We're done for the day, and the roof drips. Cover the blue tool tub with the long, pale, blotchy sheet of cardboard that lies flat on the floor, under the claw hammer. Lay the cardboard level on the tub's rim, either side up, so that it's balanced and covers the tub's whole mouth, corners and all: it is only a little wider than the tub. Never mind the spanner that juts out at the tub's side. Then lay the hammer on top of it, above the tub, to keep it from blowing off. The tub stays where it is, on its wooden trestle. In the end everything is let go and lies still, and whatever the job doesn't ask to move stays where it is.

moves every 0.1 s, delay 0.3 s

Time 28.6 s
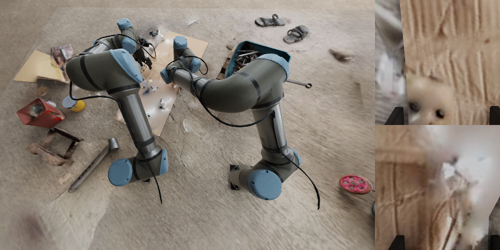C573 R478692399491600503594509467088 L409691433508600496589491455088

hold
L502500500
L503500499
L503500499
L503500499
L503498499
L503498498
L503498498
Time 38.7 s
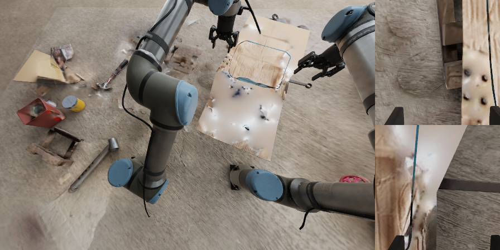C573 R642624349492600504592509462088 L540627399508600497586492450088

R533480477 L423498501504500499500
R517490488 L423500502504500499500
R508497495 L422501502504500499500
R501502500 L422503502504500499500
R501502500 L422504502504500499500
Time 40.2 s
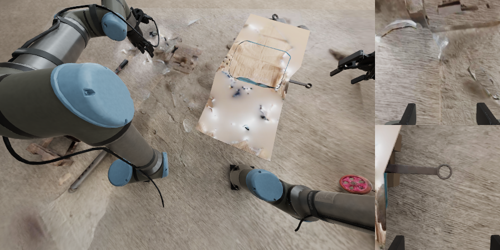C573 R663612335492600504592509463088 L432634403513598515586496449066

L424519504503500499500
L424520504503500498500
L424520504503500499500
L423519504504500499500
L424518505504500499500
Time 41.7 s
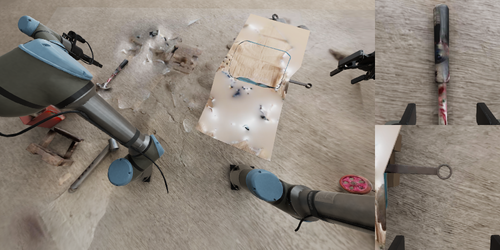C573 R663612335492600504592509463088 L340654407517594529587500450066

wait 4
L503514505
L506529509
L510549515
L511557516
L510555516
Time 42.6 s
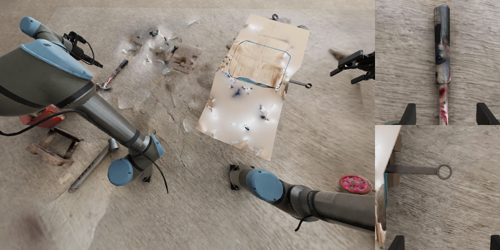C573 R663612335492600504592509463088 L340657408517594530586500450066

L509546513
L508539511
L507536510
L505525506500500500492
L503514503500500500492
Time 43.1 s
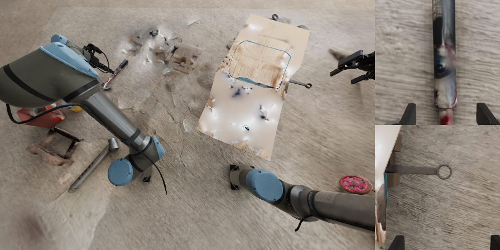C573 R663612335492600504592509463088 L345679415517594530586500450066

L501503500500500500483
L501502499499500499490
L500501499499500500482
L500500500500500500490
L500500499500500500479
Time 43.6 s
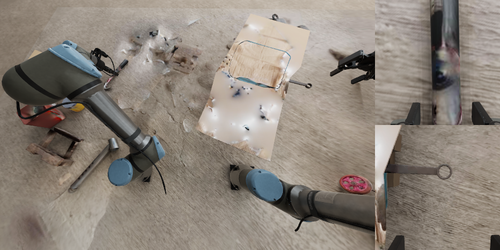C573 R663612335492600504592509463088 L346687418517594530586500450053

L501499499500500499487
L499497499500500500461
L499496500500500500466
L498493500500500500466
L499491500500500500466
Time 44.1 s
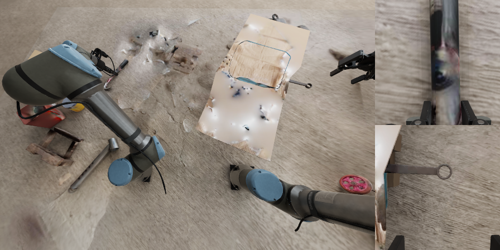C573 R663612335492600504592509463088 L347688418518594529586499449034

L498486501
L498484501
L498479501
L498477501
L498482501
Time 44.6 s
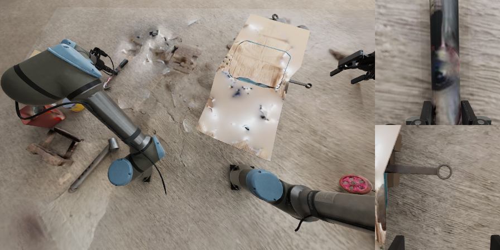C573 R663612335492600504592509463088 L347685417518594529586499449035

L498490501
L498496501
L498496501
L498497501
hold
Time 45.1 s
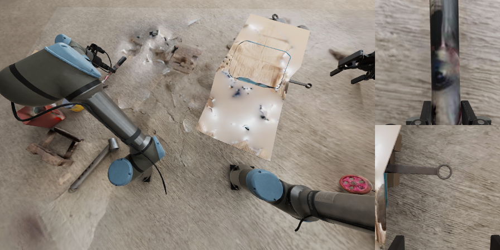C573 R663612335492600504592509463088 L347680417518594529586499449035

hold
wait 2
L506486499
L512473498
L533460495
L550459492
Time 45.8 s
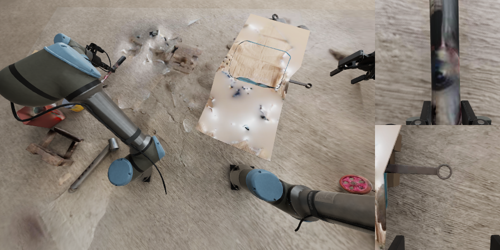C573 R663612335492600504592509463088 L346678418518594529586499449035

L567464489500502500490
L571470489
L575476488500503500490
L575475489
L574476488500502500490
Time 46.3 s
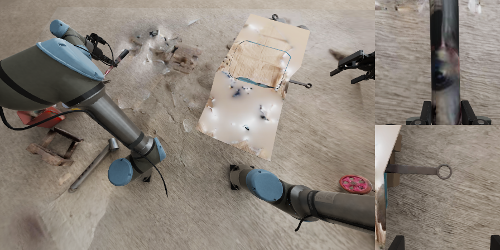C573 R663612335492600504592509463088 L365662414518594529586500449035

L575475489
L574476488500502500490
L575476488500502500490
L574477487500503500490
L575476487
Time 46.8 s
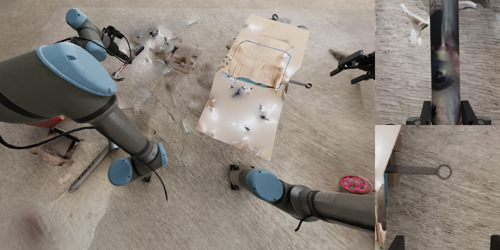C573 R663612335492600504592509463088 L398650409518594529584500446035

L575476488499502500490
L575476488499502500490
L574476488
L574475488500502500490
L575475488500502500490
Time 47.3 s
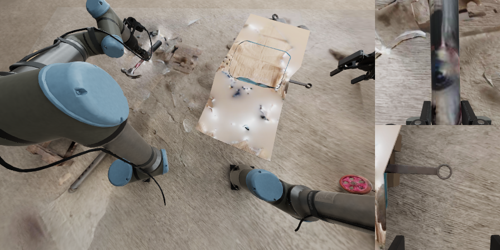C573 R663612335492600504592509463088 L432638404519594528582500443035

L575476488500503500490
L575478489
L576480489500502499490
L577484490
L578489490500502500490
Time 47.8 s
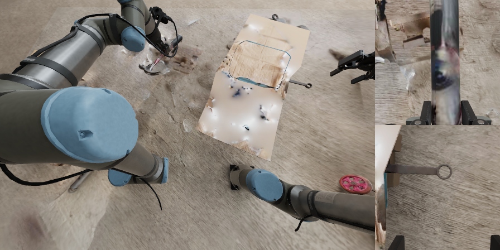C573 R663612335492600504592509463088 L466627398520594527580500440035

L578494492500502500490
L579496492499503500490
L579500493
L580502494499503500490
L579505494
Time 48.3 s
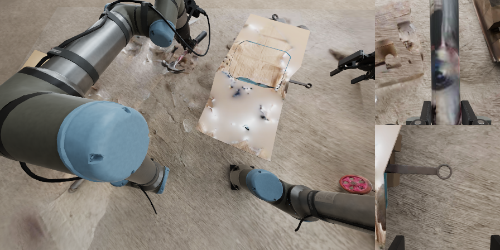C573 R663612335492600504592509463088 L501620394521594527578500438035

L579505494500503500490
L579506494
L579506494500502501490
L580506494499502501490
L580506493
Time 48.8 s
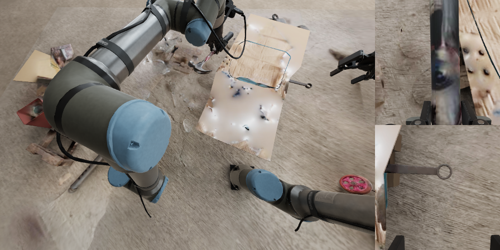C573 R663612335492600504592509463088 L537620391523594526576500435035

L580506494500502500490
L579507493500502500490
L578507494500503500490
L577508494
L558520495
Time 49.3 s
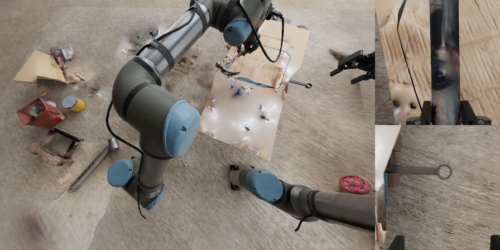C573 R663612335492600504592509463088 L573621389523594525574500433035

L541534496499501500490
L517536497
L509528499
L501520499
L501513499
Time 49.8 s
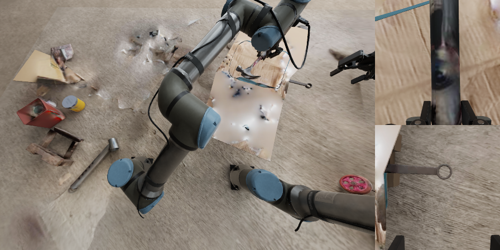C573 R663612335492600504592509463088 L599628387524594525572500431035

L501507499
L501503499
hold
hold
L501502499
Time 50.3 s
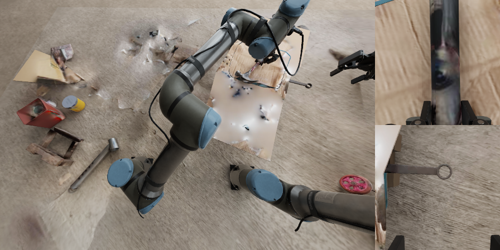C573 R663612335492600504592509463088 L600635387524594524572500430035

L501502499
L501502499
L501502499
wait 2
L500501500500500500540
L500500500500500500540
L500499500500500500540
L500498500500500500540
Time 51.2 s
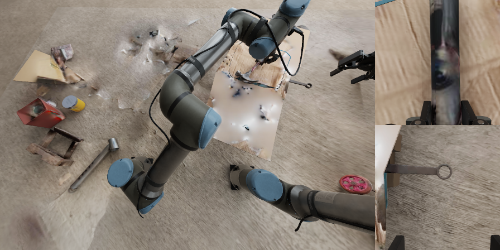C573 R663612335492600504592509463088 L600635386524594524572500430035

L497487496500500500532
L494476493500500500520
L485459489500500500507
L478449487
L465445488
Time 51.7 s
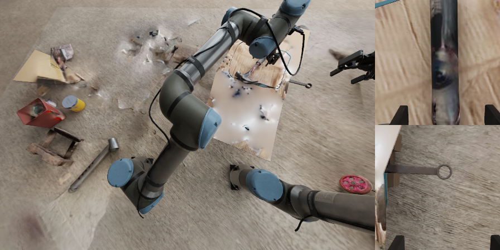C573 R663612335492600504592509463088 L600633386524594524572500430084

L457448490
L453452491
L454453491
L462463493
L470470494
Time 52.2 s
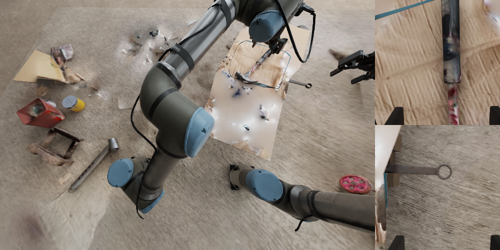C573 R663612335492600504592509463088 L587612380524594524572500430088

L484484497
L492493499
hold
hold
L499499501
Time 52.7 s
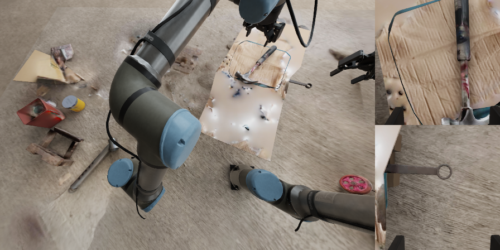C573 R663612335492600504592509463088 L574598378524594524572500430088

L499499501
hold
hold
hold
hold
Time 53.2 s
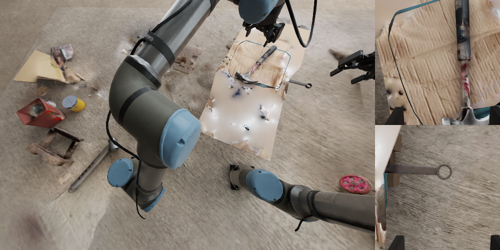C573 R663612335492600504592509463088 L574598378524594524572500430088

hold
hold
hold
hold
hold
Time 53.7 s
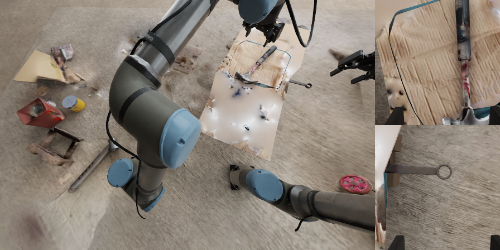C573 R663612335492600504592509463088 L574598378524594524572500430088

hold
hold
hold
hold
hold
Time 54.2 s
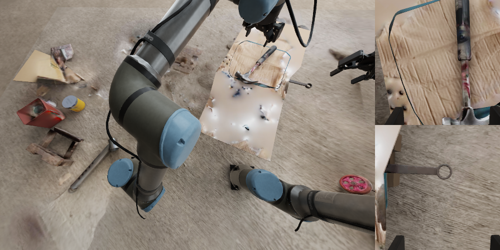C573 R663612335492600504592509463088 L574598378524594524572500430088

done
